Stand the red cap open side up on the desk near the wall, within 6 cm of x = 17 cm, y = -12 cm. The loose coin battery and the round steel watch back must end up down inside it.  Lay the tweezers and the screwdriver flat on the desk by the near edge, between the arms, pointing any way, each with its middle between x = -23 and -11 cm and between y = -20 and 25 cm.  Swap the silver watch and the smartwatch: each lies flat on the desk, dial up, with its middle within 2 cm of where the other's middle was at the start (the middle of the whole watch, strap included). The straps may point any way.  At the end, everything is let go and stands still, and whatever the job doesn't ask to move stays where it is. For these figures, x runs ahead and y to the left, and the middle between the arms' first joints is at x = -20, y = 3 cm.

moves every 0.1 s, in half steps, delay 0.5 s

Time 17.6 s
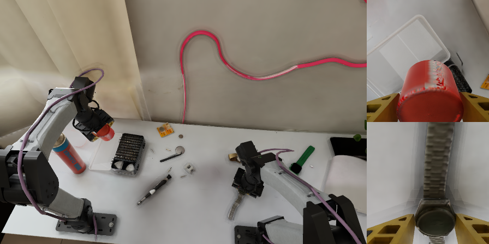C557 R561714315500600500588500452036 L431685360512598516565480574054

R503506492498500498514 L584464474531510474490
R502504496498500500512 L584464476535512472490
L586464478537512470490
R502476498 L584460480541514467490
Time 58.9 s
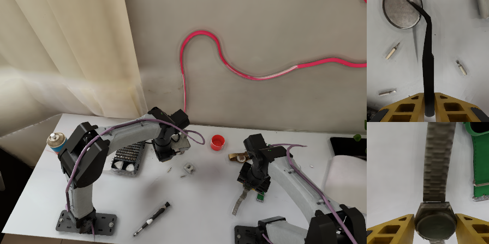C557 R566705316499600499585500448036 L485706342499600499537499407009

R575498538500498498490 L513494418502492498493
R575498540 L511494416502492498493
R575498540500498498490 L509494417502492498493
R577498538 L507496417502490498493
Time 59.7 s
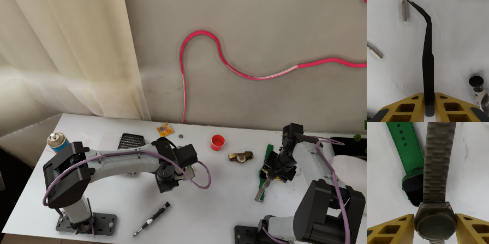C557 R590705327499600500580501440036 L488705314499600499533500406009

R574500532 L505502419502490498493
R574502528496502500490 L505508421502488498493
R573512526496502500490 L503528435502488498493
R567520525494504501490 L503542453502488498493
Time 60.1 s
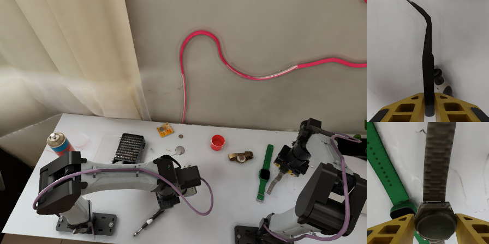C557 R602704332499600500578501438036 L489705301499600500532500405009

R544520513494502501490 L503540475502490498493
R527530509 L505544487502492500493
R517536504 L505546493502494500493
R517544508 L504550496
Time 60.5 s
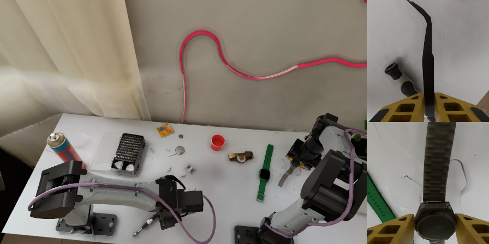C557 R615703339500600502576501435036 L490706287500600500532500405009

R515540506 L500540496
R510536503 L502526496
R506534499 L502516496
R502536498 L500512496
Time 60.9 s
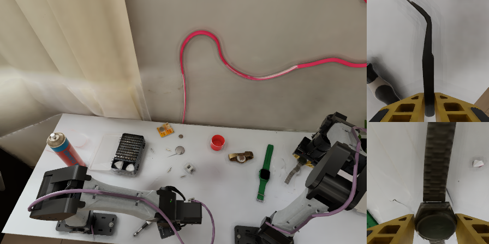C557 R622706341500600501575501434036 L490711283501600500535500406009

R499540494 L496512496
R497540492494500503490 L494512497
R497538492 L494512497
R497534492 L496508498
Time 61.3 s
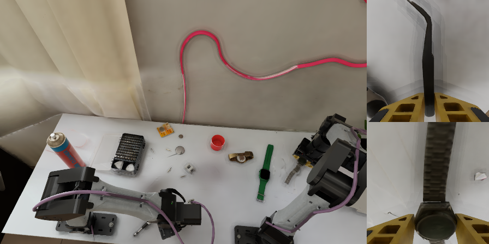C557 R624710342500600501575501434036 L490715283501600500535499406009

R497528494
R497524494
R497522492
R497520492494500503490
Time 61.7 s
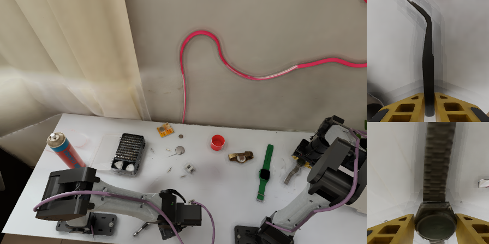C557 R625713342500600502575501434036 L491716283501600500536499407009

R497520490494500503490
R495520491494500503490
R497518490494502503490
R497510494
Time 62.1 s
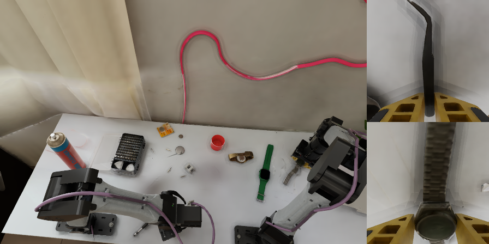C557 R625714343501600502575501434036 L490717282500600500536500407009

R500504498
hold
hold
R500498500500500500514 L500496502
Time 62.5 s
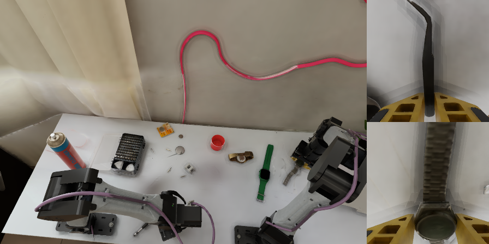C557 R625716342500600501575501434036 L490717282500600500536500407009

R500498500500500500514 L498494504
R500498500500500500512 L498494504
L500494504
R500472500 L500494502500500500515
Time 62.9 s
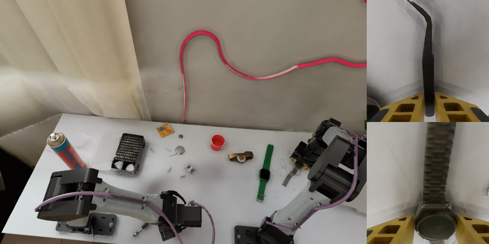C557 R625717342499600500575500434036 L490717282500600500536500407009

R500448498 L500494504500500500515
R486422504502496500500 L500494504500500500512
R475402509506490499500 L500494504
R471406509506488499500 L500494502
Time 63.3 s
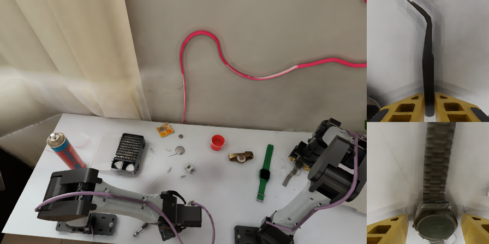C557 R625717342500600500575500434048 L490717282500600500536500407009

R449424514510480501500 L498478502
R428448518510472503500 L498460504
R413464518513466505500 L493434511500500498520
R409472516513464505500 L488412517499500494520
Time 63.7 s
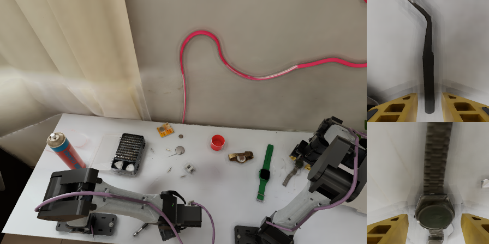C557 R624713341499600499575500434048 L490717282500600500536500407022

R429476514511470507500 L484418520500500496511
R434478520515472504500 L474418521500500498519
R434480522515472504500 L470420519500500502518
R434480520515472504500 L470426517500500502510
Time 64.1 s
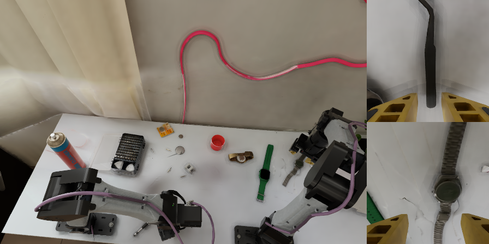C557 R619704344501600502581501441048 L489715282498600500536501407027

R426480524519468506500 L472426519500502502511
R419482527521466506500 L472432517500502502511
R409484528521462506500 L477452513500502502506
R403482533523460505500 L485470508
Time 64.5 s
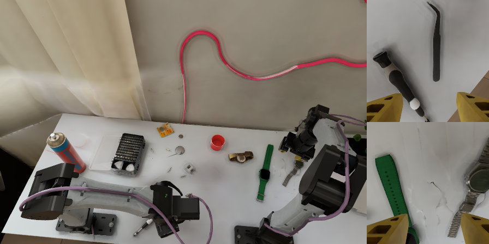C557 R608702346499600504588503453048 L488703285501600500537499407055

R405482535523460507500 L491484505
R405484535523460507500 L496490504
R405484535523460507500 L501490506
R403484533523460507500 L503490506
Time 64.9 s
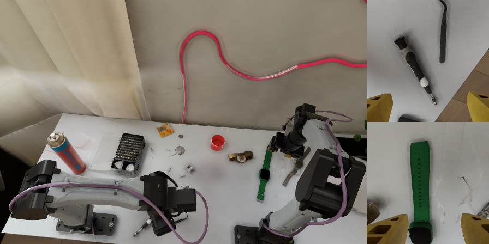C557 R597702348497600508594506467048 L485693287501600500537500407070

R403482533523460507500 L502490504
R405480533523460509500 L502490502
R405480533523460509500 L502494500
R403480531523460509500
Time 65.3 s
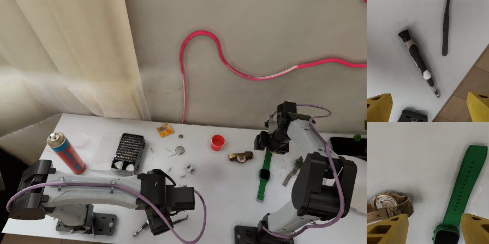C557 R583702351493599513599509487048 L483691288499600500536500407070

R401482531523458509500
R401484531521458510500
R401486533521458510500
R399490535519460510500
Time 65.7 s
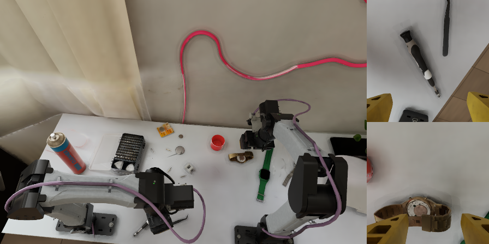C557 R570702355489598518599510507048 L483690288500600500536500407070

R398488538519458510500
R396482542521458510500
R396480542523458511500
R396480542523458511500
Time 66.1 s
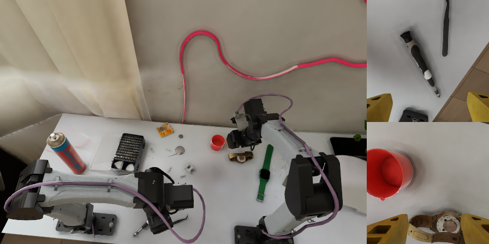C557 R556701358483596522596511527048 L483690288501600500536500407070

R396484538521458512500
R394486538521456512500
R391486536521456512500
R393488536519456512500
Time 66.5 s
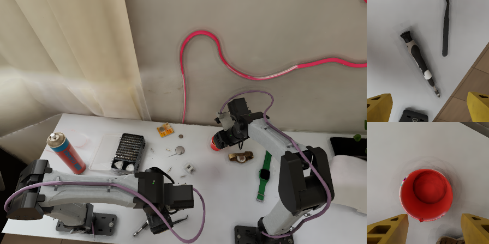C557 R543702361478595523589510545048 L483690288501600500536500407070

R419486529517468510500
R425486527515470510493
R432486522515472510493
R428486522513472511500
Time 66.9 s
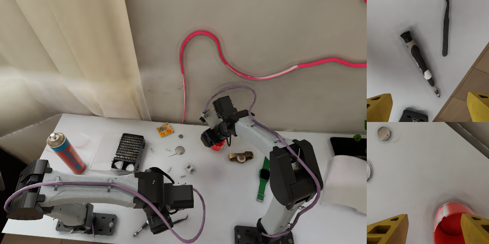C557 R529703365472593525578507562048 L483690288501600500536500407070

R436488517511476511500
R443488516511478511500
R449486514511480511500
R451486514509482511500
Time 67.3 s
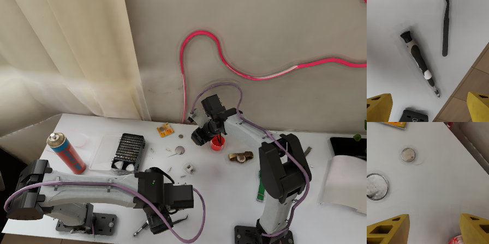C557 R519704368467591525568505573044 L483690288501600500536500407070

R451486514509482511500
R451486514509482511500
R453486511509484511500
R453486511507484511500
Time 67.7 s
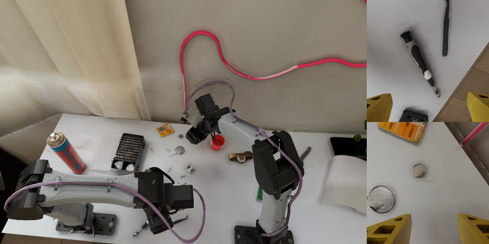C557 R514705370464590525562503579042 L483690288501600500536500407070

R457486511507486511500
R463484510507488509500
R468484506505490509500
R470484505505490509500
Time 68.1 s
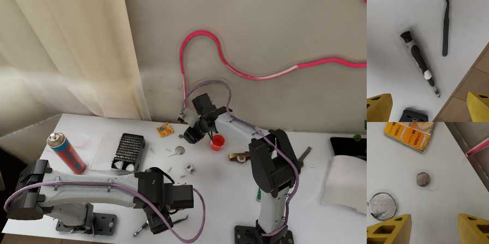C557 R511705371463590524558502582042 L483690288501600500536500407070

R470484505505490509500
R472484505505492509500
R474486505505492508500
R482490504503496506500
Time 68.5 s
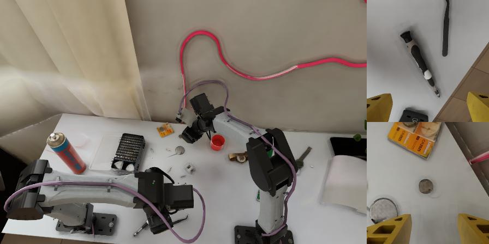C557 R509706372462589524555501583042 L483690288501600500536500407070

R492494503
R498500502
hold
hold
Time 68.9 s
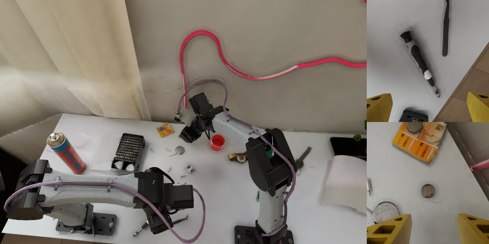C557 R506705372459588524553501585042 L483690288501600500536500407070

hold
hold
hold
R500506500
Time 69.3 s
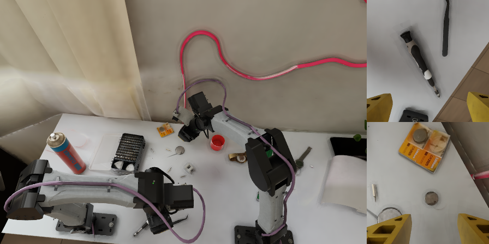C557 R504704372457587525552502586042 L483690288501600500536500407070

R498510502
R498514502
R496518500
R496520500
R496518498
R496520498
R496522496
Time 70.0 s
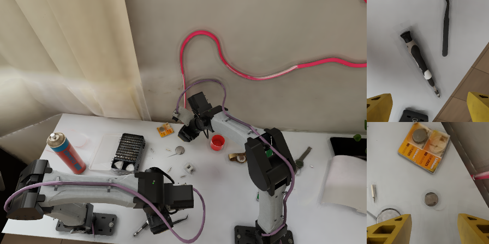C557 R504704373457587525552501586042 L483690288501600500536500407070

R498522496498500498500
R497524494
R497526494
R497522494
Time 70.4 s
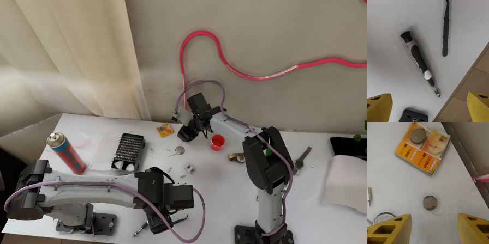C557 R504706374457587525552501586042 L483690288501600500536500407070

R497524494
R499526494
R499526494
R499528494
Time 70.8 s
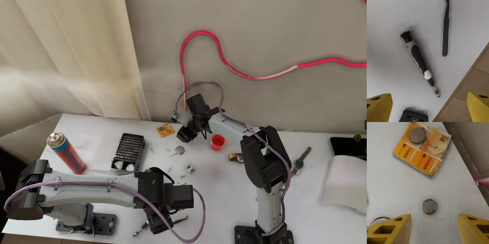C557 R503708374456586525551501586042 L483690288501600500536500407070

R499530492
R499528492
R499528492
R501530492
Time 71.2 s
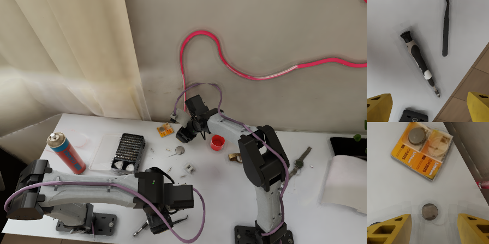C557 R502710375456586525551501586042 L483690288501600500536500407070

R501528492
R503524490
R505520489
R505516489
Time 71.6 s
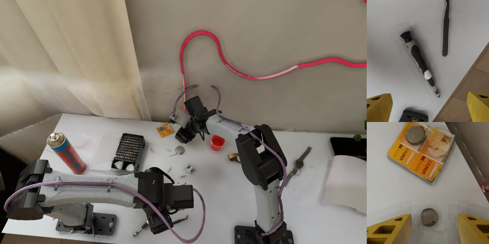C557 R501712375456586525551501586042 L483690288501600500536500407070

R507516489
R507518487
R507516489
R505514493
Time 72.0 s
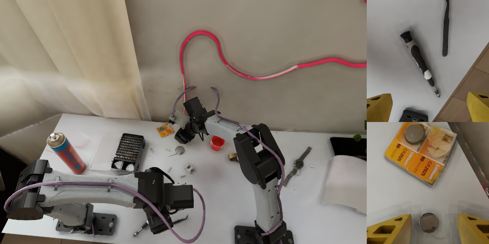C557 R500714376456586525550501586042 L483690288501600500536500407070

R504510498
R502508500
R502508502
R502510502
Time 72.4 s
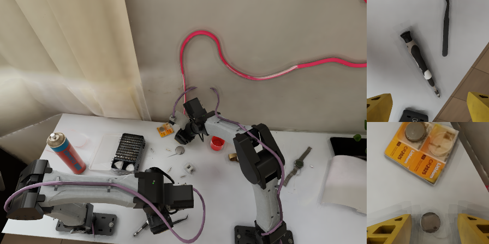C557 R501715375456586525551501586042 L483690288501600500536500407070

R504512502
R504514500
R506516497
R506520497
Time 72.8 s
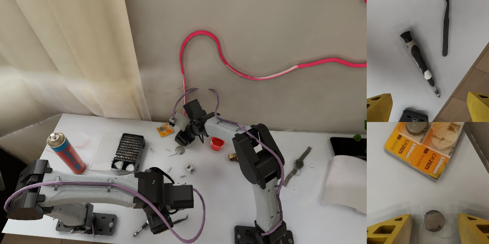C557 R501716374456587524551502586042 L483690288501600500536500407070

R508522495
R500500500500500500500
R500500500
hold
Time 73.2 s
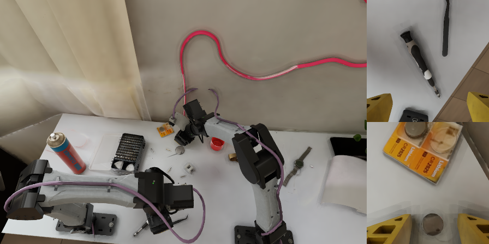C557 R500716375456586525551501586042 L483690288500600500536500407070

hold
R500504498
R500506500
R502506500500500500471
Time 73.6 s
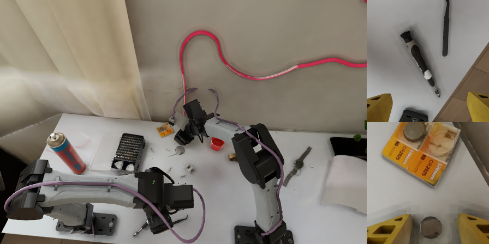C557 R500716375455585526551501586042 L483690288500600500536500407070

R500504500500500500471
R502506498500500500485
R502506498498500498495
R502506498498500498495
R502504498498500498495
R504486496498500496505
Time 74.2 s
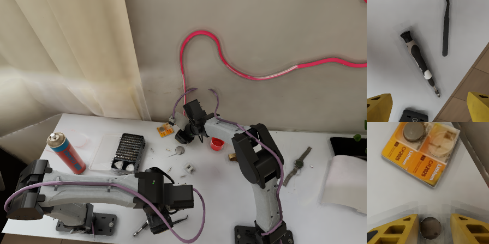C557 R500716375455585526551501586023 L483690288500600500536500407070

R505468493495500494500
R515434490495500492500
R527398491497502492500
R545392491499502490500
R565392491501500488500
R581410487500500484500
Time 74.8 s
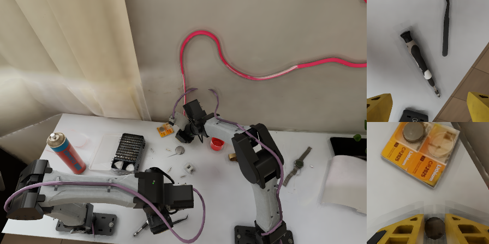C557 R500716375455586526551501586018 L483690288500600500536500407070

R595434485496500480500
R598450481494498479500
R596454477494496479500
R594448477496494478500
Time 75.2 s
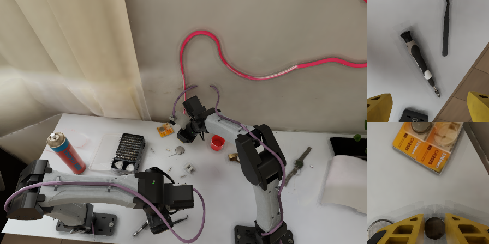C557 R503711372460589520552504586018 L483690288500600500536500407070

R592446478498494478500
R594446475496494478500
R590448476496494478500
R568452482498494482500
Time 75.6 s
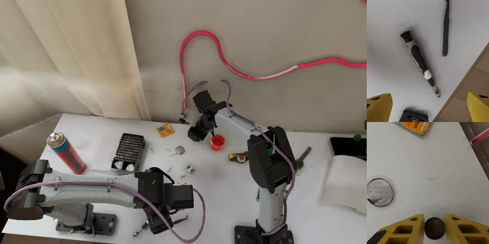C557 R516706370469594515554504584018 L483690288500600500536500407070

R559458485500494486500
R551462488503494488500
R549464490503496490500
R540472494505496491500
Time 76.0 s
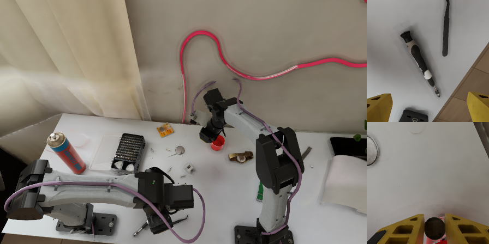C557 R528705366479597509554504584018 L483690288500600500536500407070

R528480495506496495500
R517486494506496497500
R512486499508496499500
R510484503508496499500
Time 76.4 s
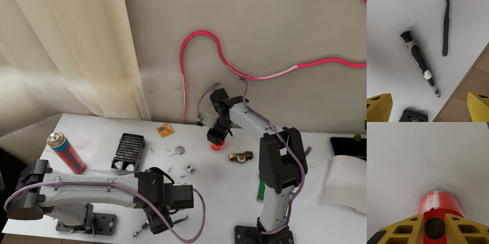C557 R536705364485599505553504585018 L483690288500600500536500407070

R511484505510498501500
R509488505508498501500
R511486505508498501500
R509478507508498501500
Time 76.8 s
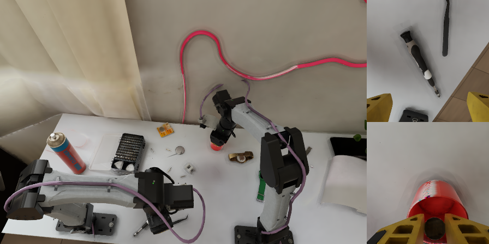C557 R539706363488599503553504585018 L483690288500600500536500407070

R509478505508498499500
R510476503506498499500
R510476503506498499500
R510476503506498499500
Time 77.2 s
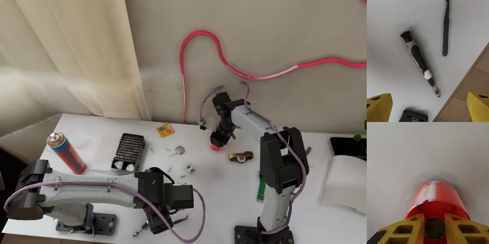C557 R539708363488599503553503585018 L483690288500600500536500407070

R510478501506498499500
R508480501
R504486500
R500494498
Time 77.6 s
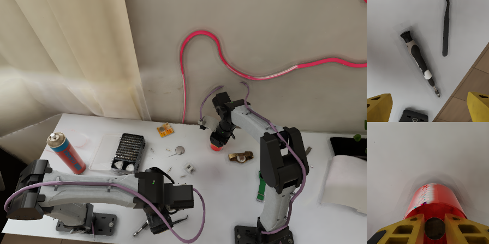C557 R539709363488599504552503585018 L483690288500600500536500407070

R500500498
hold
hold
R500502500498500500514
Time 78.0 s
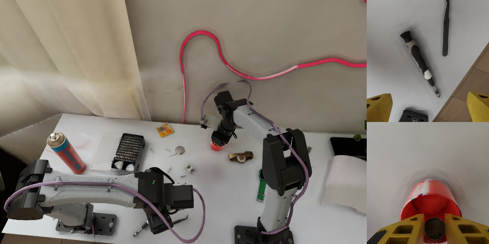C557 R540706364488599507552500585018 L483690288500600500536500407070

R500502500498500500510
R500502500498500500505
hold
hold
hold
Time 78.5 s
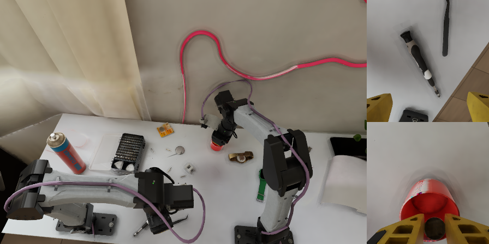C557 R540706364488599507552500586020 L483690288500600500536500407070

hold
R494478501
R492458499500496500500
R465462494500482498505
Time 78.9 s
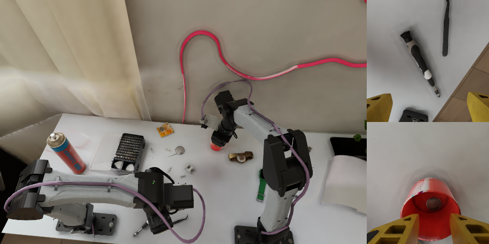C557 R540706364488599507552500586028 L483690288500600500536500407070

R442478484497468494505
R423496474497456492508
R414510471495450489506
R421522475492450487508
R427524478494450485506
